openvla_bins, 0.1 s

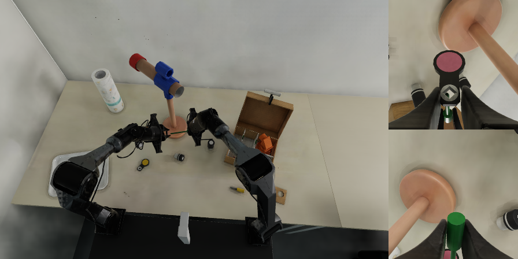R -17 5 1010, -30 22 93, 16 97 -18, 15. L -123 17 989, 49 0 87, -16 -98 9, 20. Camera 1021, 1 -48 -88

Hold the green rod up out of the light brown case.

128 128 128 128 128 128 0 128 128 128 127 128 128 0
